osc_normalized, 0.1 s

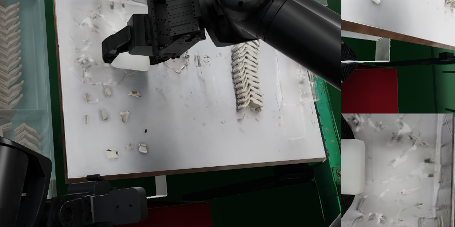R 450 -277 27, 9 0 -100, 0 -100 0, 73. L 191 -270 -42, 6 -77 -64, -100 -1 -9, 2. Camera 156 -3 697, 24 -45 -86, -13 -89 43

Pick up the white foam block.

[0.001, -0.006, 0.001, 0.000, 0.000, -0.004, 0.31, 0.000, 0.000, 0.000, 0.000, 0.000, 0.000, 1.00]
